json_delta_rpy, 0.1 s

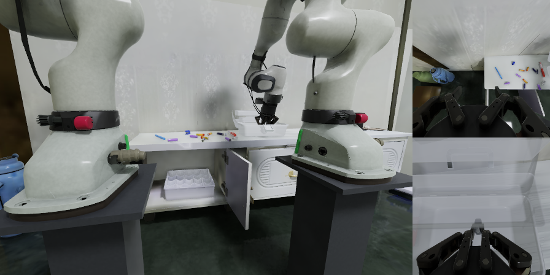R 487 -400 357, 35 -5 -94, -11 -99 1, 19. L 346 364 721, 48 1 -88, 1 -100 0, 88. Camera -405 121 498, 96 -19 -19, -19 -98 0

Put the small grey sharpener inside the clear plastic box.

{"right": {"grip": 0.00}}
